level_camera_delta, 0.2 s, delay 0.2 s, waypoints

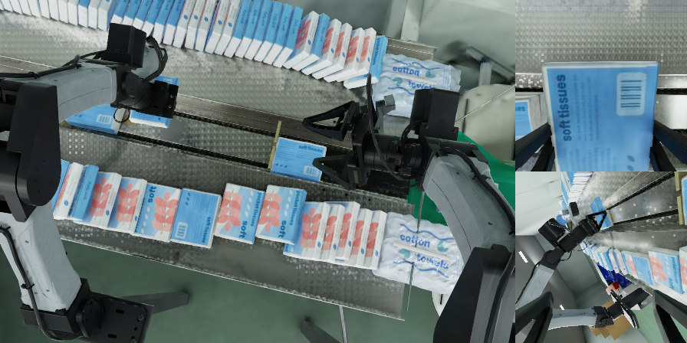R 98 641 226, -88 39 28, 26 88 -40, 97. L -224 802 381, 6 95 30, 98 0 -20, 83. Camera 901, 0 96 27, 100 0 0

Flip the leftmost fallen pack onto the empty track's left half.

R500500500500500500501 L498512487494502502487
